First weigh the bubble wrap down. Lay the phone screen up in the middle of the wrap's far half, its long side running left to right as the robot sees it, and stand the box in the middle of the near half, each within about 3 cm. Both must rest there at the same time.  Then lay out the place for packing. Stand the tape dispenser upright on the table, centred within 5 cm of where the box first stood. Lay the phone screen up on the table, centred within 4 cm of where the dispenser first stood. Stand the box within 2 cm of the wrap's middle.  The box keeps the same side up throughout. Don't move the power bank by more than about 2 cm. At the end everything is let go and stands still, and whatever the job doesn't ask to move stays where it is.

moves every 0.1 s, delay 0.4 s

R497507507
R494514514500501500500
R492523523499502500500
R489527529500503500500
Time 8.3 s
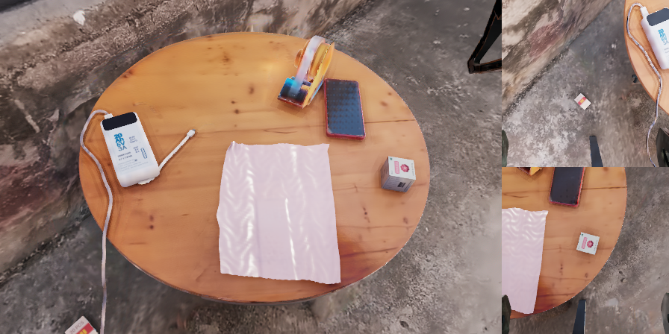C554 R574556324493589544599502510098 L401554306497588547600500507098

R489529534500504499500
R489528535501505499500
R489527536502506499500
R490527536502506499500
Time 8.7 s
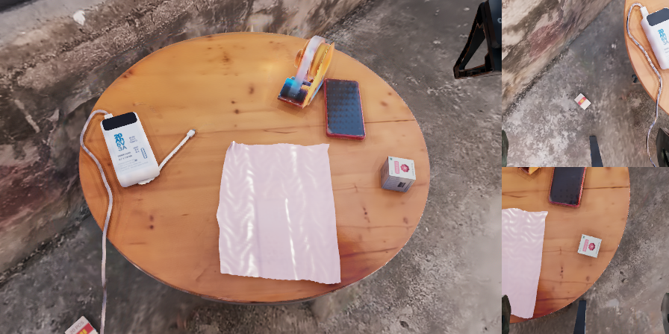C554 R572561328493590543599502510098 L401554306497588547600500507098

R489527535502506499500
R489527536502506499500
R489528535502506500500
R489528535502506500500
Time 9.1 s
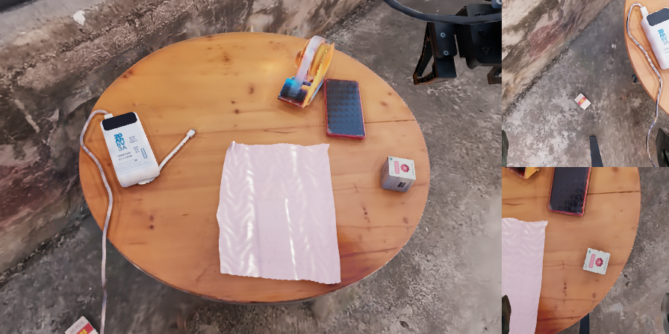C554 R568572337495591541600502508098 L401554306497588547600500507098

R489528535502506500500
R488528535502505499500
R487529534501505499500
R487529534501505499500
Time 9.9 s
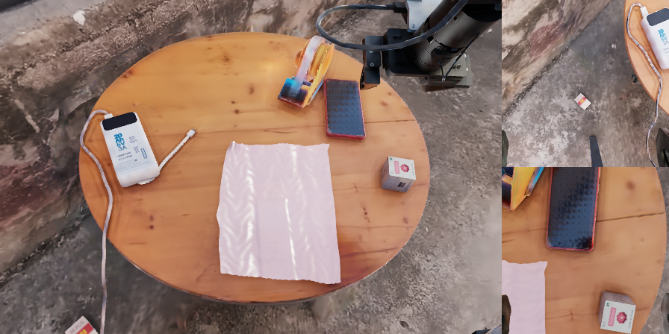C554 R561592356499592539600501501098 L401554306497588547600500507098

R493505521503503500500
R493505517503503499500
R494504515502503499500
R495503513502502499500
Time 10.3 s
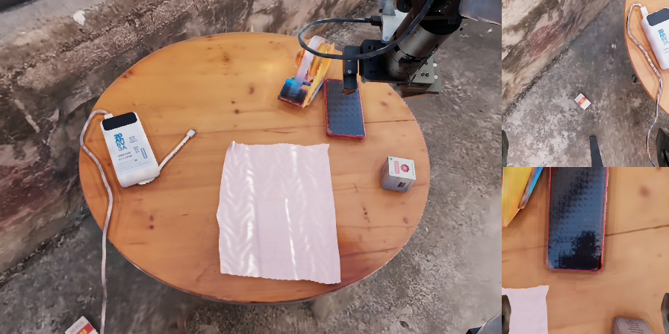C554 R558601363501593538600500497098 L401554306497588547600500507098

R495502513
R495503512502502499500
R495503511
R495502510
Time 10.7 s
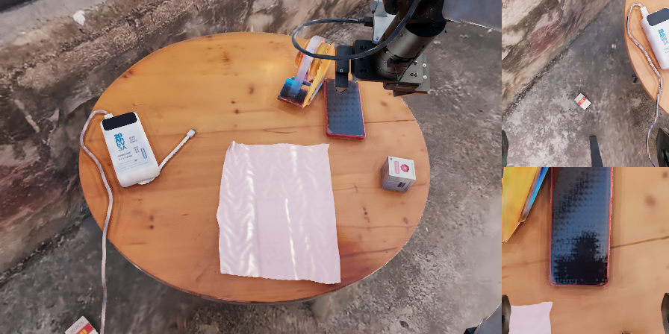C554 R556603367502592539600500495098 L401554306497588547600500507098

R496500508
R497498507
R497497506
R497498505
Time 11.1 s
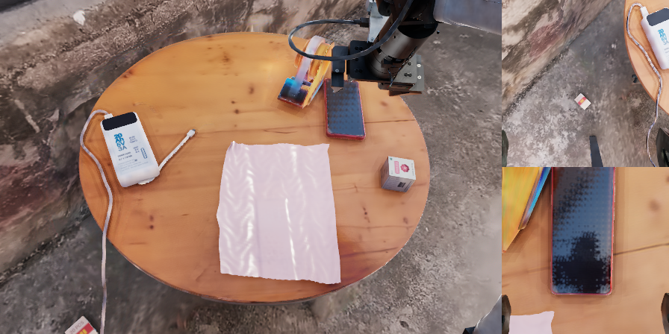C554 R556605369502592539600500494098 L401554306497588547600500507098

R497498505
R497498504
R498499502
R500500501
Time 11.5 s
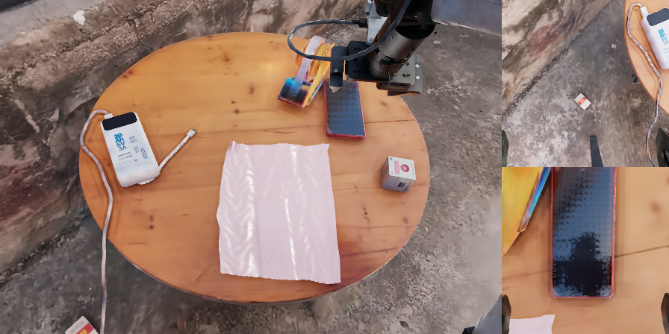C554 R556605370503592539600500494098 L401554306497588547600500507098

hold
hold
hold
hold
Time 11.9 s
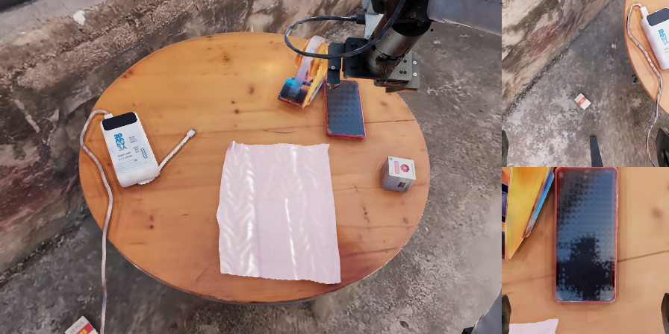C554 R555605371503591541600499494098 L401554306497588547600500507098

hold
R501508502
R501516505499501500500
R501527508
R502535510499502500500
R502538511
R503538510
R504529507
R504524506501502501500
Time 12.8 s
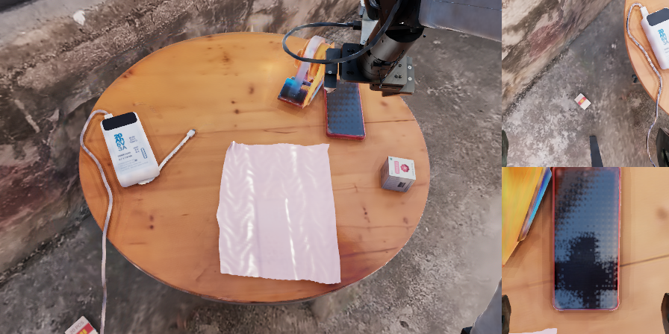C554 R554610373504592540600499493098 L401554306497588547600500507098

R504519506
R504520505
R504520503
R505518501
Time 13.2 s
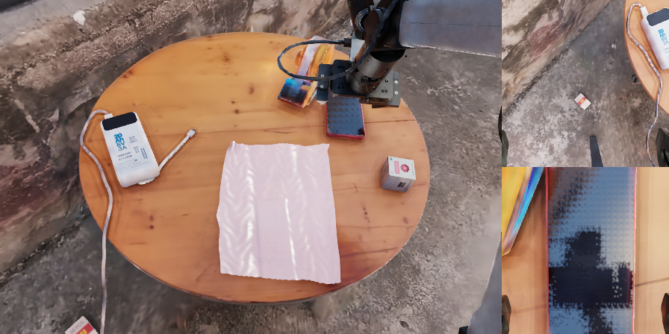C554 R554620376504592539600499492098 L401554306497588547600500507098

R505516501
R506514501
R506513500
R506512500
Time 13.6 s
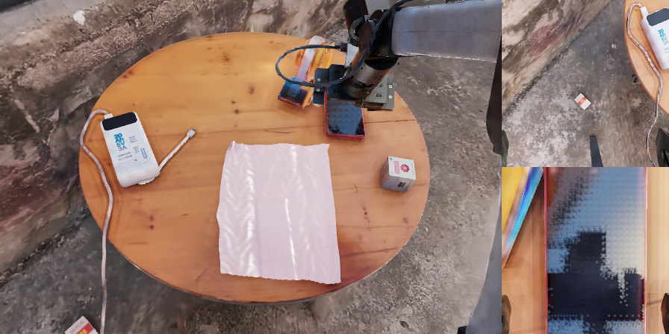C554 R554624378504591541600500492098 L401554306497588547600500507098

R505511500
R505509500
R505508499
R505506499
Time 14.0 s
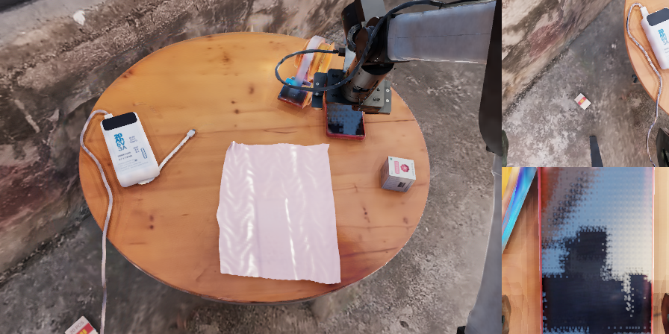C554 R554627379504591541600500492098 L401554306497588547600500507098

R505505498
R505505498
R505505498
R504505497
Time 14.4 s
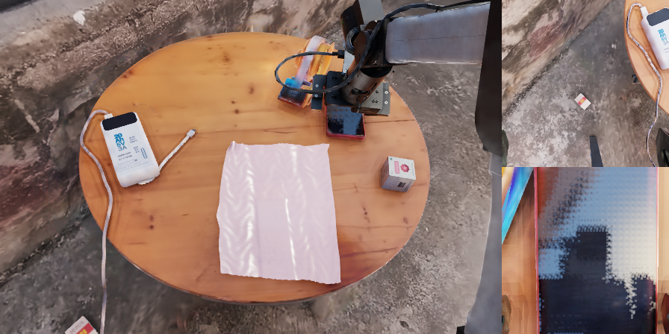C554 R554628380504591541600500492098 L401554306497588547600500507098

R502505497
R499504496
R499503497
R499502498
hold
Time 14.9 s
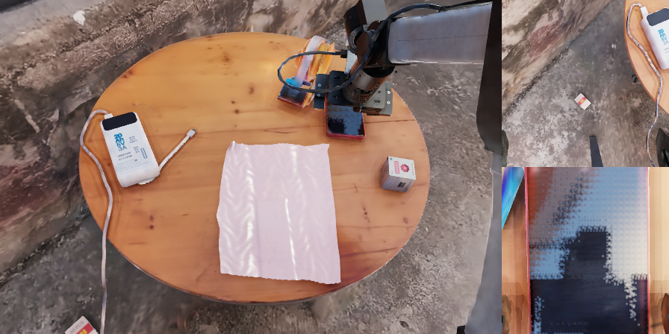C554 R555629380504591541600500490098 L401554306497588547600500507098

hold
hold
R499500500500500500460
R499500500500500500460
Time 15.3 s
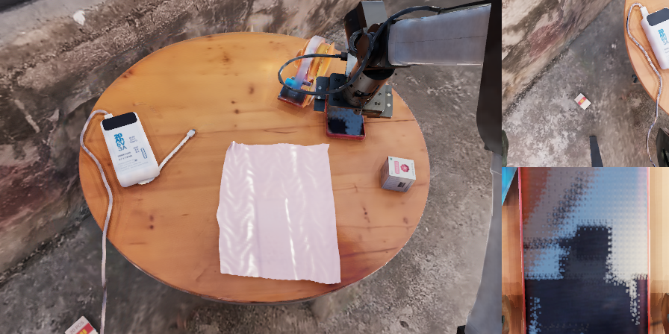C554 R556629379504592540600500490098 L401554306497588547600500507098

R499500500500500500460
R500500500500500500460
R500500500500500500460
R500500500500500500460
R500489500
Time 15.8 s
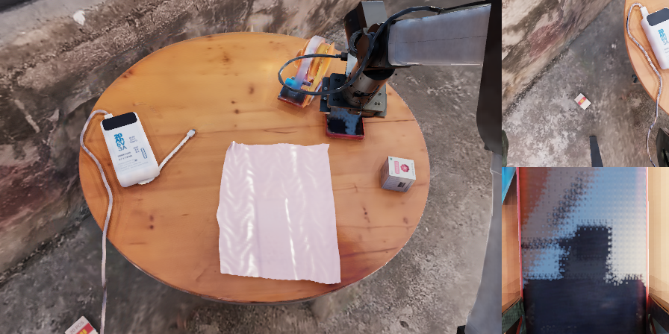C554 R556630379504591540600500490076 L401554306497588547600500507098

R500478499
R500467496
R500456493
R500450487501499500490
R500445484503497500490
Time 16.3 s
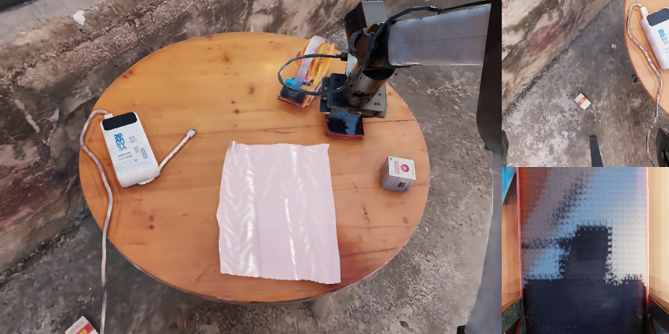C554 R556629379504592540600499490076 L401554306497588547600500507098

R500446483506490501490
R500452479507483501490
R499463474506477501490
R499470474506473501490
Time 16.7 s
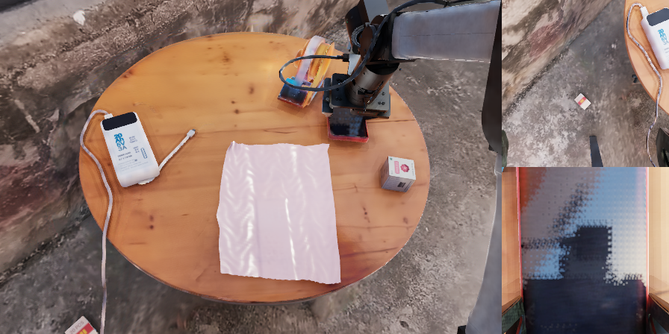C554 R556626375504594534600499491076 L401554306497588547600500507098

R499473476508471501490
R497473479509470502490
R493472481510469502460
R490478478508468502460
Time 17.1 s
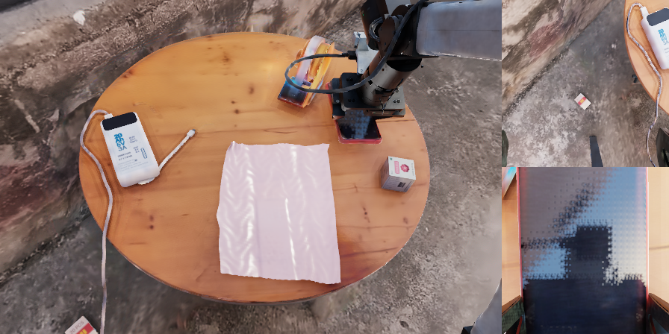C554 R556619365499594533600500505076 L401554306497588547600500507098

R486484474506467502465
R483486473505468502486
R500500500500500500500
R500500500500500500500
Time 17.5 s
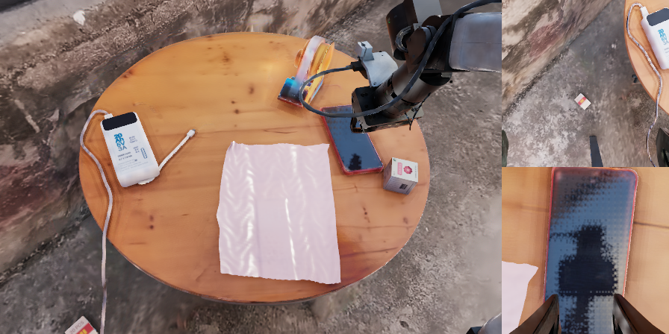C554 R557616356488593534595501531025 L401554306497588547600500507098

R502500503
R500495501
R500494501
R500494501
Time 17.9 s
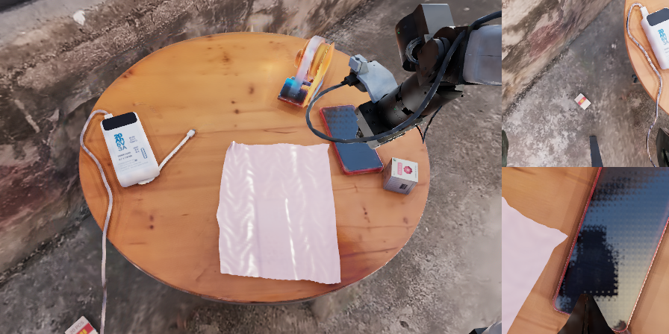C554 R555617350481593531587502549000 L401554306497588547600500507098

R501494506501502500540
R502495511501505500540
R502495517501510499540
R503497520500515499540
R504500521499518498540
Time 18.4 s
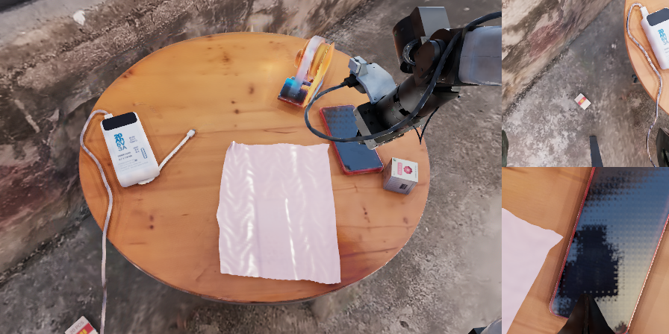C554 R555617350481593530588502548007 L401554306497588547600500507098

R503502520499519498534
R501504518499519498517
R501505516499519499507
R501507516499515499500
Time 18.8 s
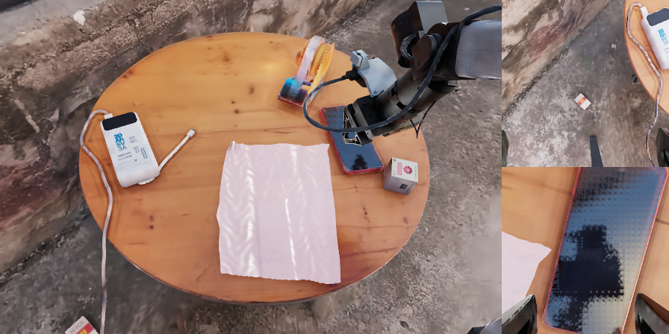C554 R556617354484593532592501540072 L401554306497588547600500507098

R501507516500511499500
R499509515501507499500
R498509513502504499500
R498505512502502500500
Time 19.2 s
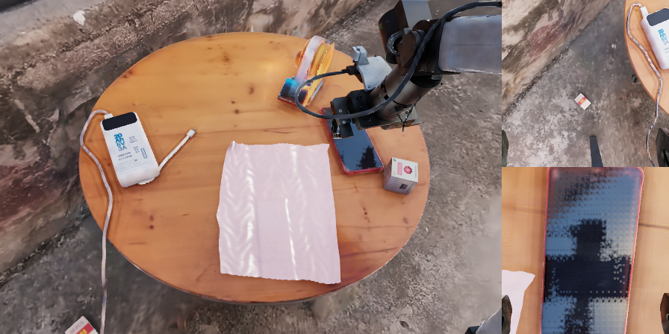C554 R557620358491594532597501525097 L401554306497588547600500507098

R497504511
R497503511
R497504511
R498503510
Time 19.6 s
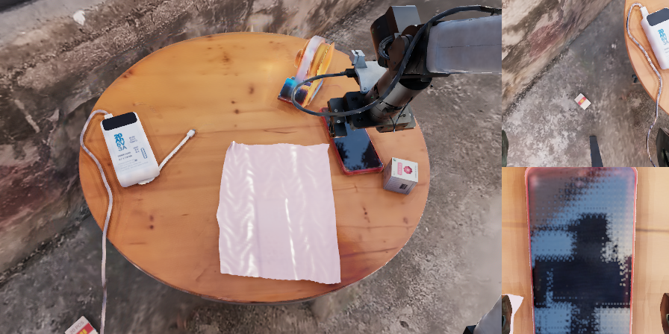C554 R557624361494595531598501518097 L401554306497588547600500507098

R498503510
R497503510
R498502510
R498500508
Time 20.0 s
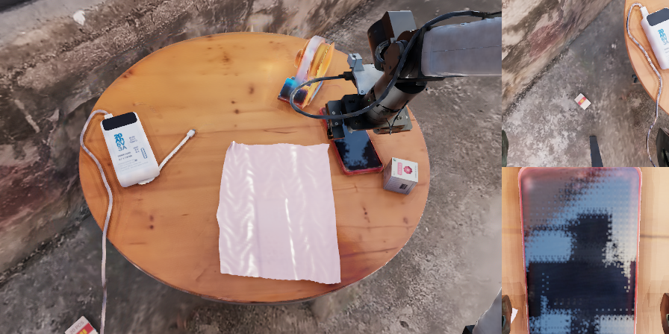C554 R557627362494595531598501518097 L401554306497588547600500507098

R498498508
R498496508
R498497507
R498497507
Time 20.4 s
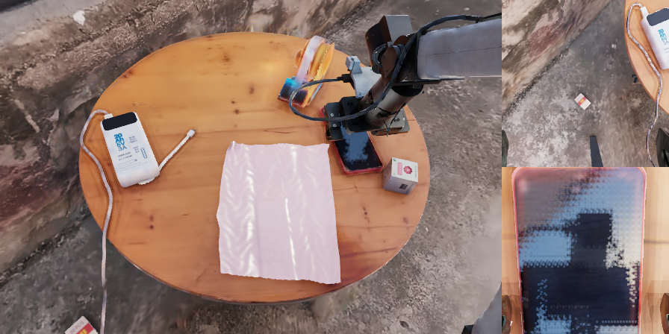C554 R557628363494595531598501518097 L401554306497588547600500507098

R498498505
R498499503
hold
hold
